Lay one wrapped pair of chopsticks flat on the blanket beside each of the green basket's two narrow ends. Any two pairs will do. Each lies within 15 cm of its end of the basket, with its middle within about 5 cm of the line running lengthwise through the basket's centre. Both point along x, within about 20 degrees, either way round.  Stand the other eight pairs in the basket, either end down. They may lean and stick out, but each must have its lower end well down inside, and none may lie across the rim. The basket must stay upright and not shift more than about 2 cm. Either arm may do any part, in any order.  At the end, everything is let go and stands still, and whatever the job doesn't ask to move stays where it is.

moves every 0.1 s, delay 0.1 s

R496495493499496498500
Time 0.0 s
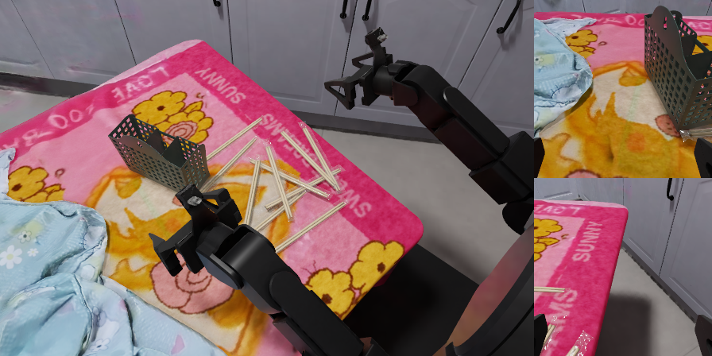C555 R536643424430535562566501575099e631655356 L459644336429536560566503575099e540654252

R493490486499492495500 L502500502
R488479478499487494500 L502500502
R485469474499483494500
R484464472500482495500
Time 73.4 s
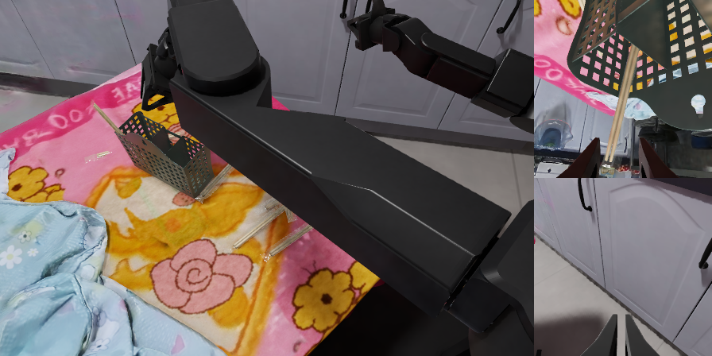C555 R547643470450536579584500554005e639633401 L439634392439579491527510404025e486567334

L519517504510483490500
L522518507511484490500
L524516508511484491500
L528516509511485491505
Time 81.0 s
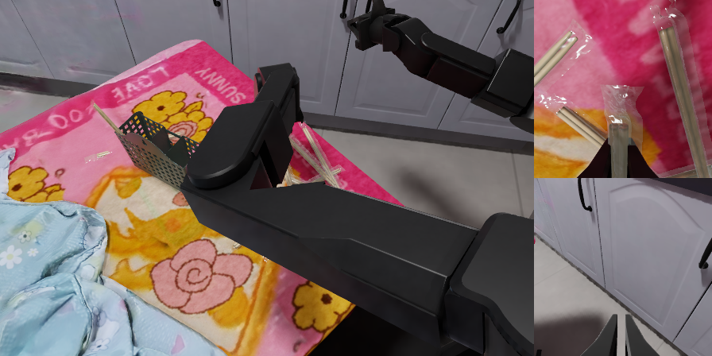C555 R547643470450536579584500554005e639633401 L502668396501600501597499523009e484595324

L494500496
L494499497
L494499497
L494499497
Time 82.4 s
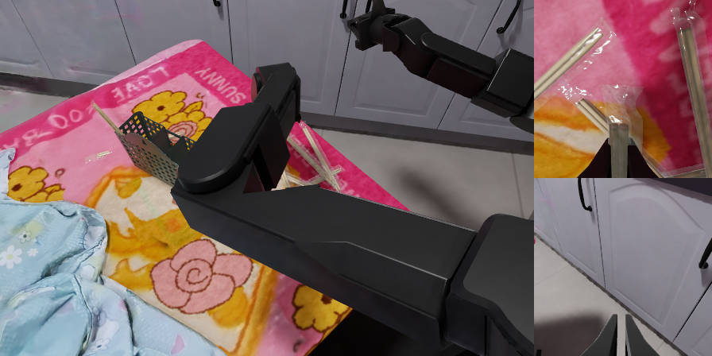C555 R547643470450536579584500554005e639633401 L498664394494600506596504528009e481593321

L474451506517494509500e480477482
L474452507517494509500e483479484
L473455504516494510500
L471458503516493510500
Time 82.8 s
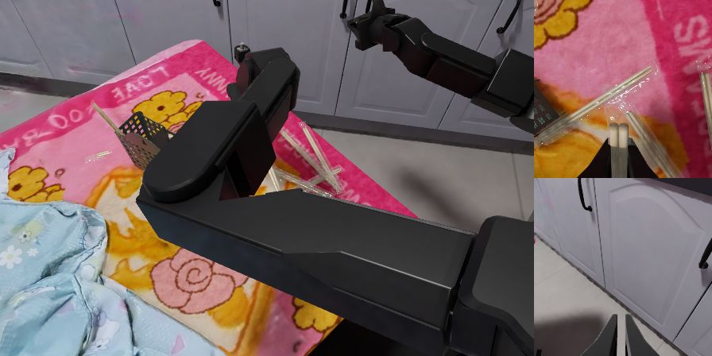C555 R547643470450536579584500554005e639633401 L487648396478594526591511539009e474586315

L470457503516493509500
L468455503517493509500
L468455502517493510500
L468458500516492510500
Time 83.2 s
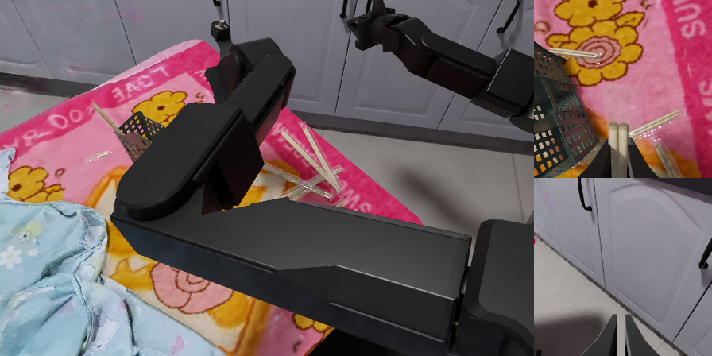C555 R547643470450536579584500554005e639633401 L474633396461582542585515551009e470583308

L469458500516493509500
L469458500516493509500e494501485
L467458498516492510500e495504485
L469464498516491509500
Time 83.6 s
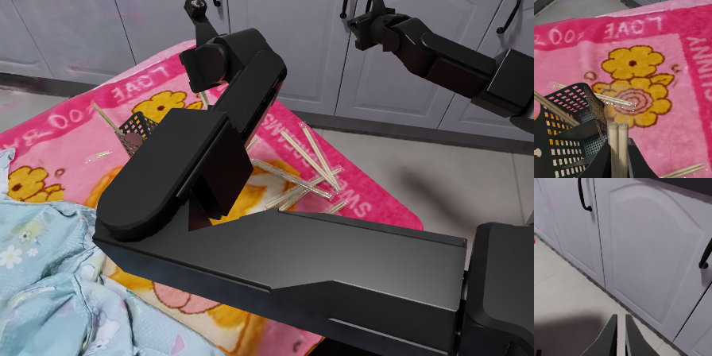C555 R547643470450536579584500554005e639633401 L462617396444564553577515562009e467582303

L471473496515492509500
L472476495515492508500
L470479493515491508500
L470482494514491509500
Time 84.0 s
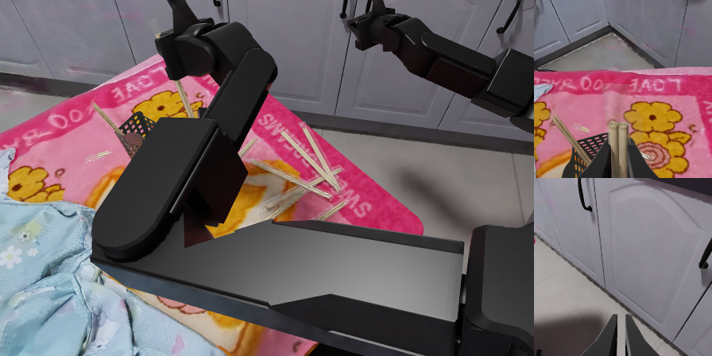C555 R547643470450536579584500554005e639633401 L451603396431541559568511572009e466584299

L472490493513490509500
L473496493514490508500
L481511495514491508500
L485522494513490508500
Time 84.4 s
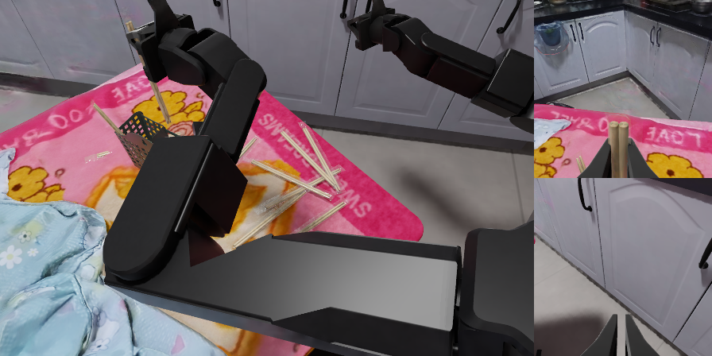C555 R547643470450536579584500554005e639633401 L440597393419515557558505581009e468592297

L497539499506494502500
L504544502502498497500
L502540500e518535498
L501540498
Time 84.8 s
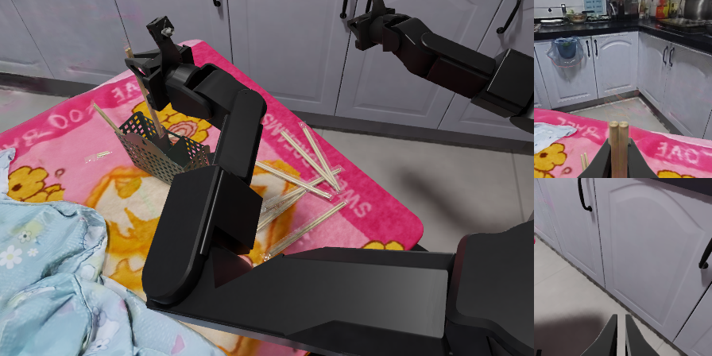C555 R547643470450536579584500554005e639633401 L439608391415505552553502585009e473606296

L503540499500498497500
L504534501
L502524502
L501520501
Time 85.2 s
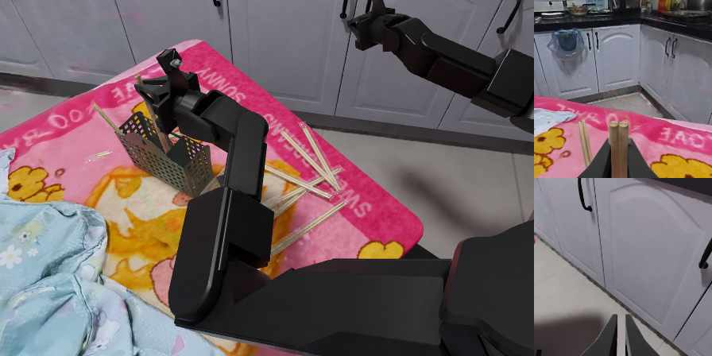C555 R547643470450536579584500554005e639633401 L439621390415505552552502586009e478615294

L501518501
L502518501
L503516502
L503514502
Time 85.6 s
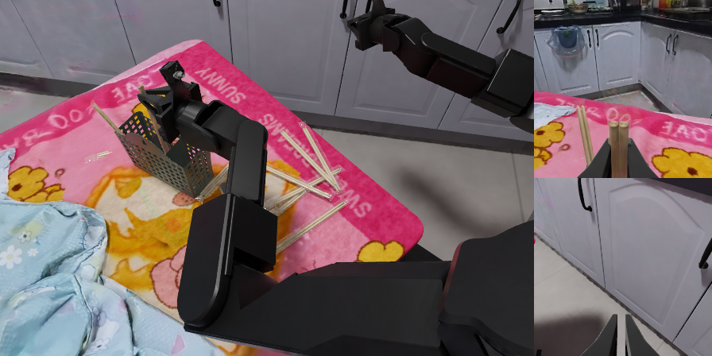C555 R547643470450536579584500554005e639633401 L439626389414505551552502586009e480618294

L502512502
L502512502
L502512502
L502512502
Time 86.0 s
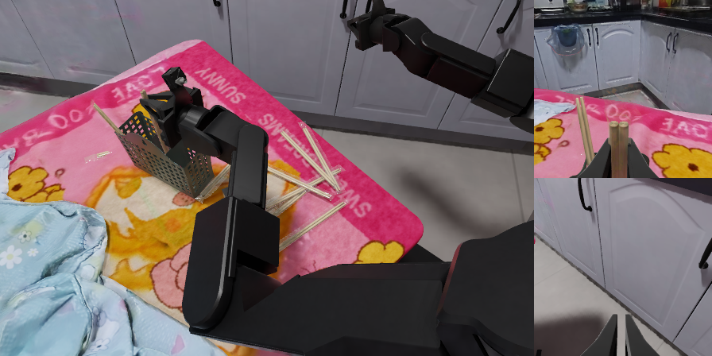C555 R547643470450536579584500554005e639633401 L440629389414505551552502586009e481620294

L502509503501500498517
L501506502501500498517
L501505502500499498512
L502505502
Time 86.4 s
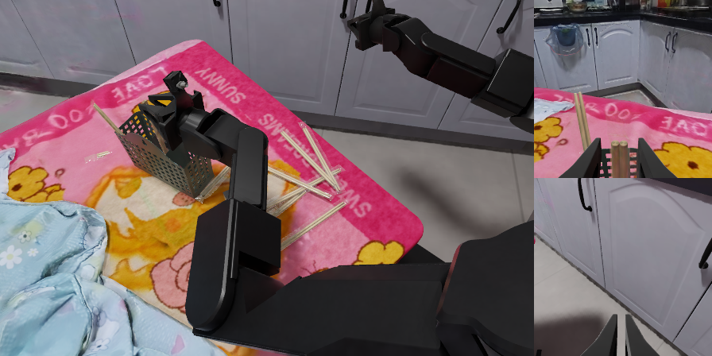C555 R547643470450536579584500554005e639633401 L440630389415504552552502585024e482621293

L502505503
L503504503
L502503502
L500502500
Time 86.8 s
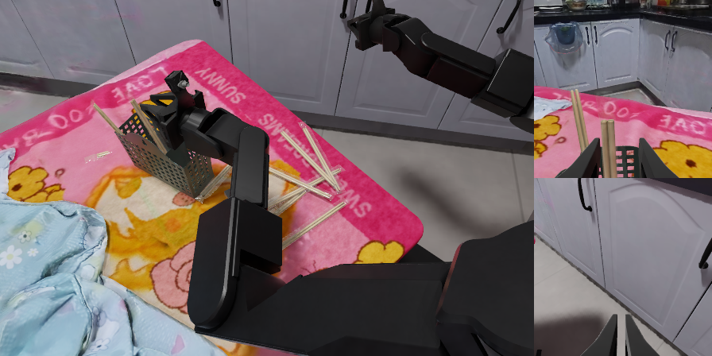C555 R547643470450536579584500554005e639633401 L441631390415505552552502585025e482621294

L499502499
hold
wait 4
L510491495500501499500
L520483489499502499500
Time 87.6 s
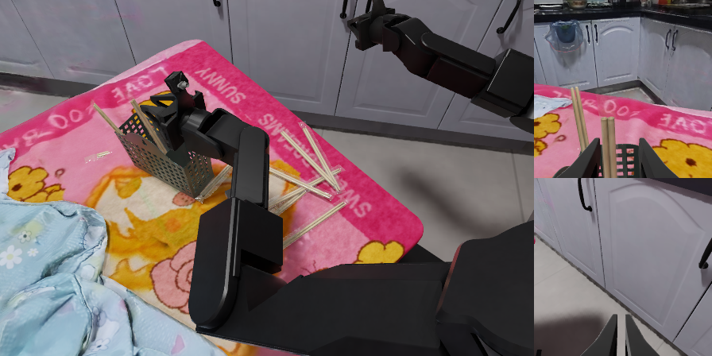C555 R547643470450536579584500554005e639633401 L440632389414508550551501586025e482621294

L526478495496511501500
L521486497492517501500
L508490497490516502500
L507493500490516501500
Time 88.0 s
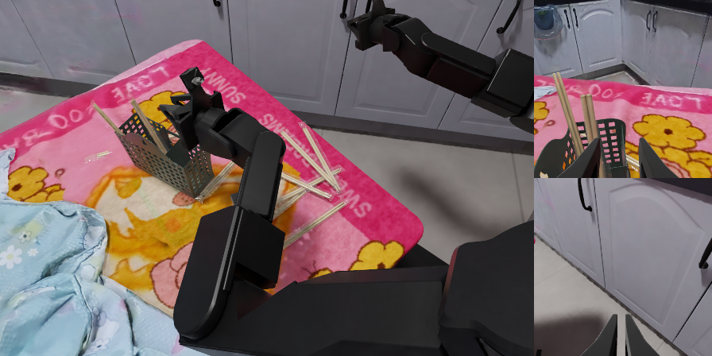C555 R547643470450536579584500554005e639633401 L450630389422517561562505578025e478618290

L513498506489517501500
L512501505489517501500
L509504504488516500500
L507505503488515500500
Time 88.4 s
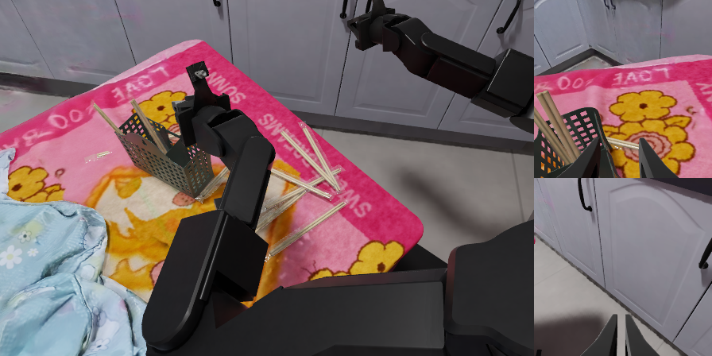C555 R547643470450536579584500554005e639633401 L456633392440530574579514559025e472610285

L508506504489515501505e490483493
L508507504488515501505e491485495
L506511502487514500500
L501509502488513500500
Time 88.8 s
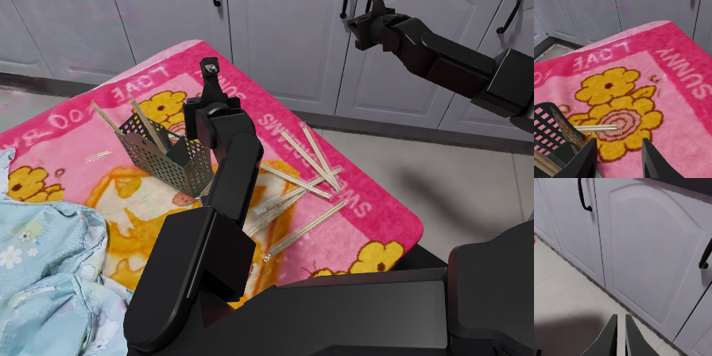C555 R547643470450536579584500554005e639633401 L464638396460545580592518535029e469605284

L500510501488513501500
L501512501487513501500
L502513501487513501500
L503512503487513501500
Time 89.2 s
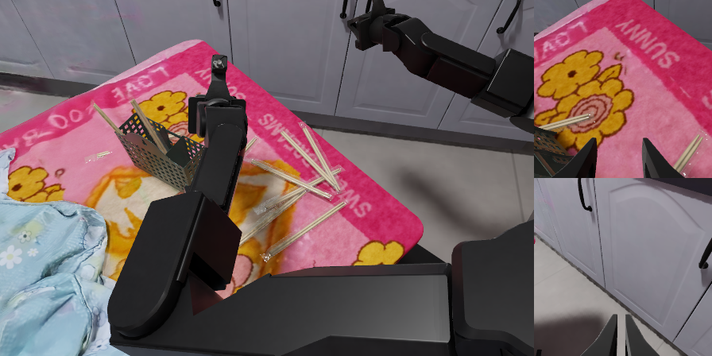C555 R547643470450536579584500554005e639633401 L470643398479559578597520511029e467599286

L505512504487514501500
L507511505488514500500
L511511507488515500505
L510512506487515500505
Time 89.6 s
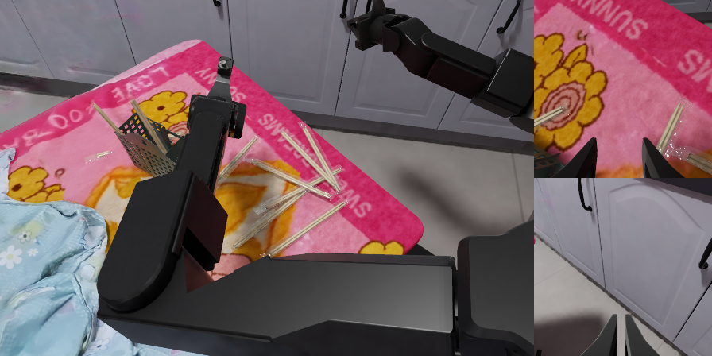C555 R547643470450536579584500554005e639633401 L474649398496573568598517487030e466593291

L507513505487514500500
L505513506488513501500e507491527
L505514504487513501500e509492529
L506515505487513500500
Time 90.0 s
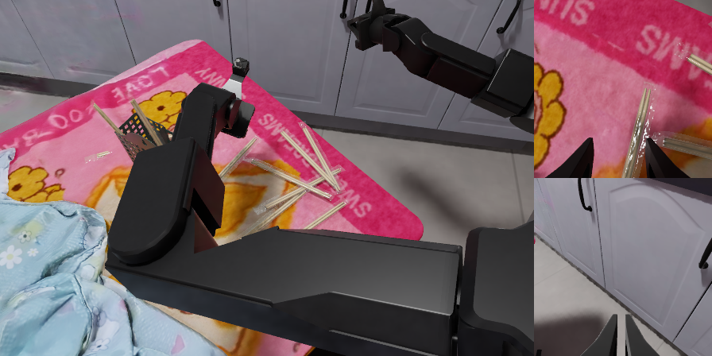C555 R547643470450536579584500554005e639633401 L481655400513584553592509463034e469589302

L502518506488513501500
L498521507490510502500
L494517503493505502500
L491515502496501503500
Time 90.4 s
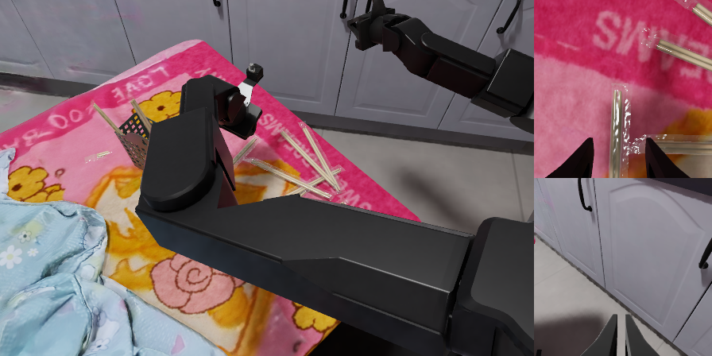C555 R547643470450536579584500554005e639633401 L487663402524590536584500446034e474588314

L491514501498500503500
L494515501
L499512501
L500513498
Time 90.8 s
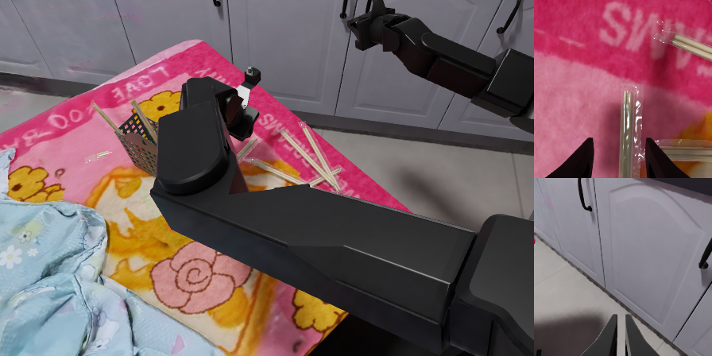C555 R547643470450536579584500554005e639633401 L485667404522591535584501446034e478589319

L499513496
L499512497
L499511499
L500512499
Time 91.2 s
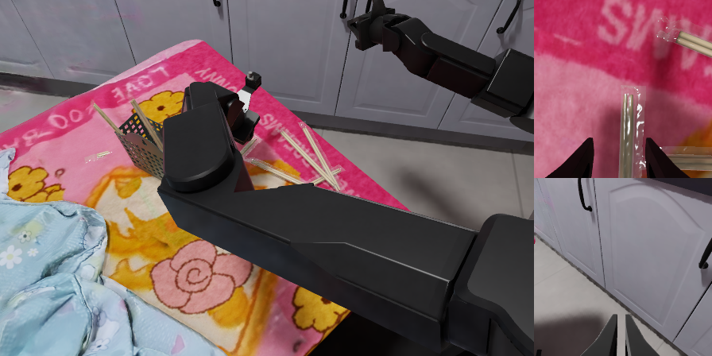C555 R547643470450536579584500554005e639633401 L485670404522591535584501446034e479590321

L499510498
L499507496
L498504496
L498503496
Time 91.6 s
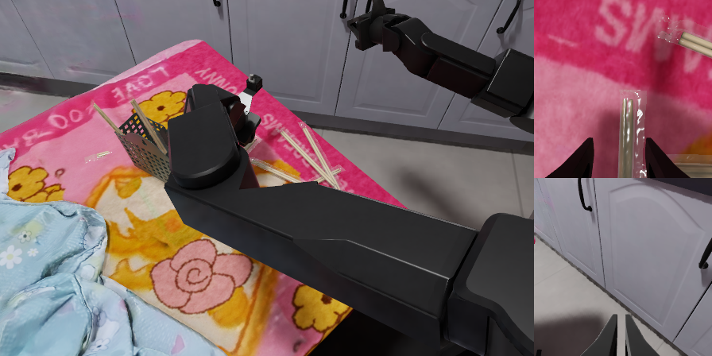C555 R547643470450536579584500554005e639633401 L485672404522591535584500446034e480591322

L498503496
L498503496
L498502497
L499501498
L498500498
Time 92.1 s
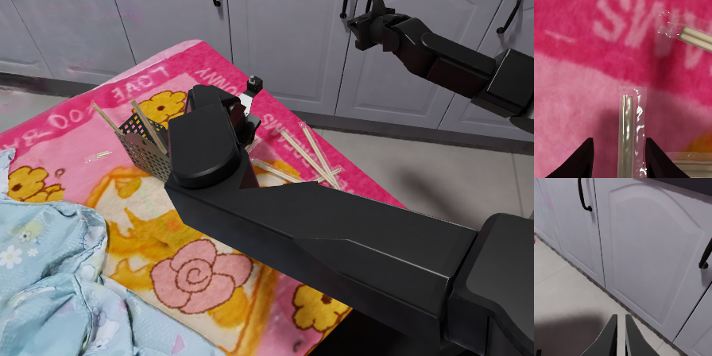C555 R547643470450536579584500554005e639633401 L485673404521592534584501445034e481591322

hold
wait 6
L502505501
L503511501
L503516501
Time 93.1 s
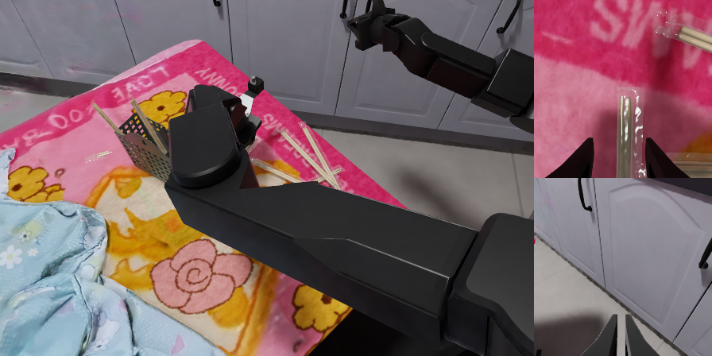C555 R547643470450536579584500554005e639633401 L485673404521591534583501444034e481591322

L504519501
L506516502
L504512502
L501509502
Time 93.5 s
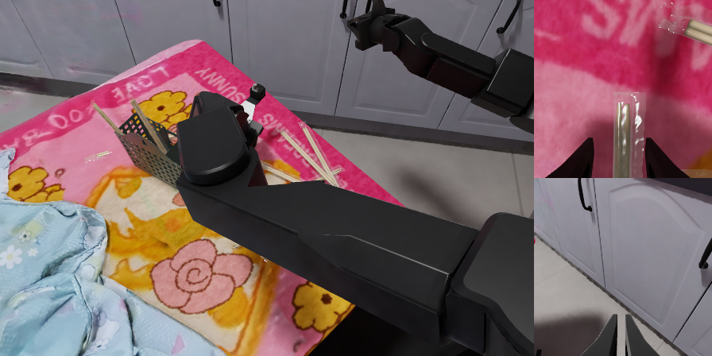C555 R547643470450536579584500554005e639633401 L486678404521591534583501445034e483593325

L501508501
L502506501500499499495
L503505500500499499495
L502505500499500500492
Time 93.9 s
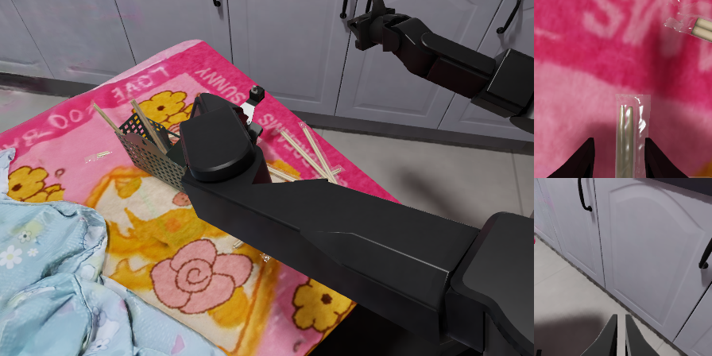C555 R547643470450536579584500554005e639633401 L486679404522591535583501445031e485594326

L503504500499500500492
L502505500499499500492
L501504500500499500492
L501504500500499500492
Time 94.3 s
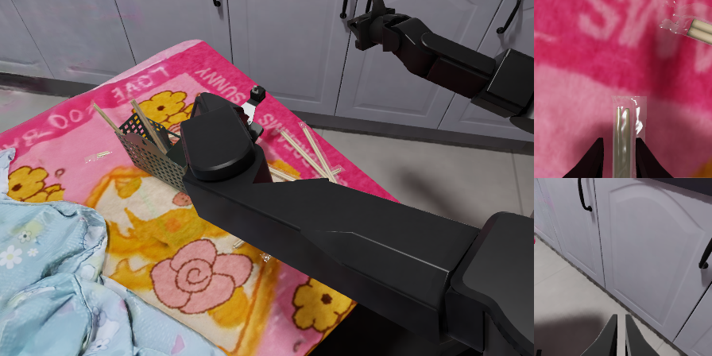C555 R547643470450536579584500554005e639633401 L486679404522591534583501444019e485594326

L501504499499499500492
L501504499499499500494
L501504499499499500495
L501504499500499500495
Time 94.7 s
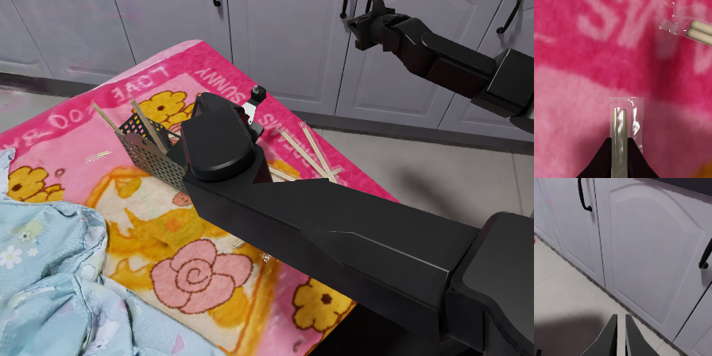C555 R547643470450536579584500554005e639633401 L487679405522591534583501444010e485594326

L500504499500499499495
L500504499500499499495
L499494496499499500506
L500483493
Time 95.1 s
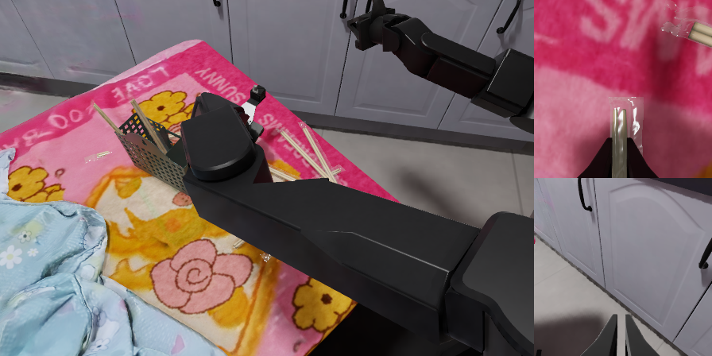C555 R547643470450536579584500554005e639633401 L487679405521592534584501445009e484594325

L507466489
L503453486503501499500
L501460493504502499500
L502473504504502499500e491495489
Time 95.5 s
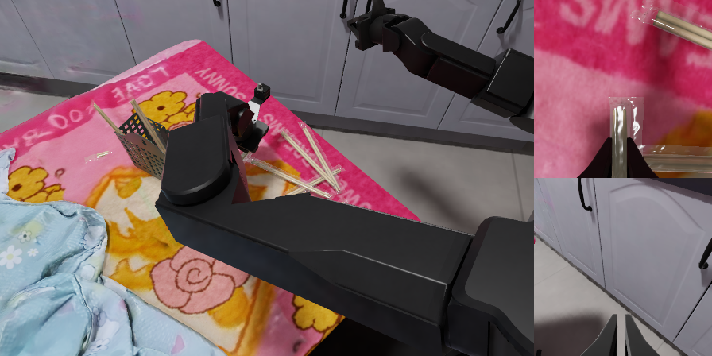C555 R547643470450536579584500554005e639633401 L488672398521593531584500446009e478592317

L501487506e498500497
L502491506503500498500
L504496503
L503495503
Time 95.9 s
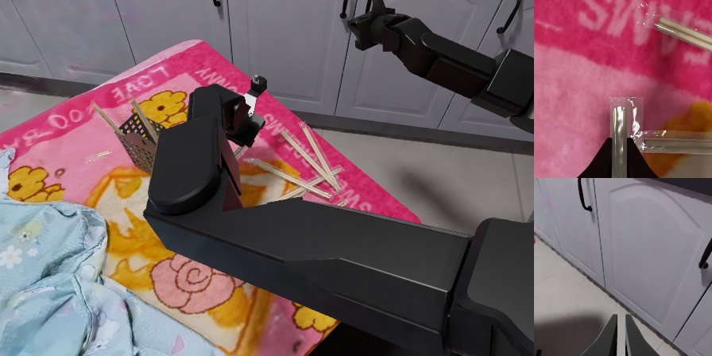C555 R547643470450536579584500554005e639633401 L487668399520592533584501446009e475591314

L502496502
L502496502
L501497501
hold
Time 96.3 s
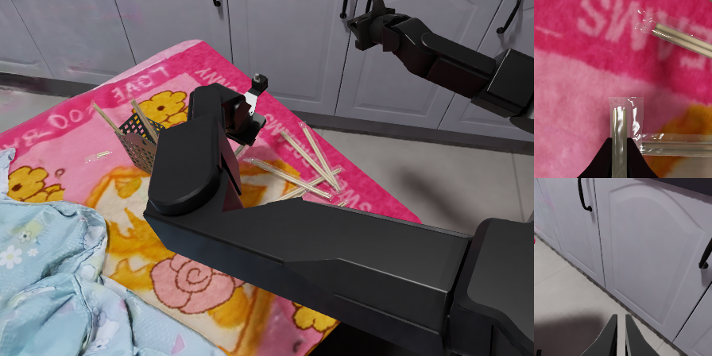C555 R547643470450536579584500554005e639633401 L488668399521592534584501446009e475591314

hold
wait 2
L498490500504499499500
L497480499509497497500
L494466495514495494500
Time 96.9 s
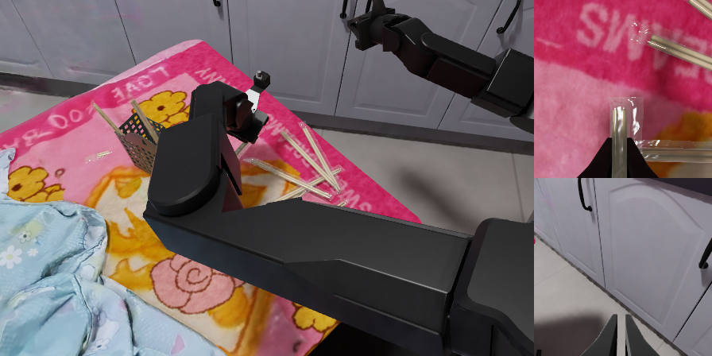C555 R547643470450536579584500554005e639633401 L490665401523590537584501445009e474591312

L485461488515493493500
L484460486516493493500
L490460488517494493500
L493460488517495493500
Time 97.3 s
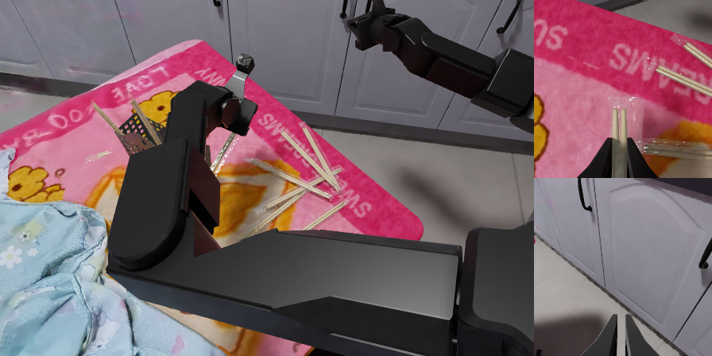C555 R547643470450536579584500554005e639633401 L485649399526576559589505454009e467590297

L490460486517494494500e492510457
L486460486517493494500e495511458
L485461486518493494500
L484461486517493494500
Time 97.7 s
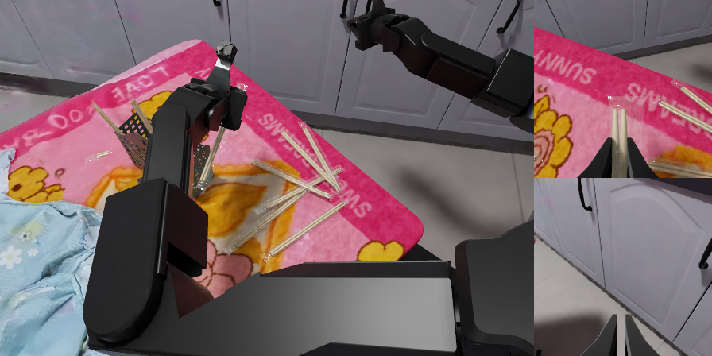C555 R547643470450536579584500554005e639633401 L481632396527556578593506464009e464593282

L482460486517493495500
L482463486517493495500
L481466486516492495500
L480469487516492495500
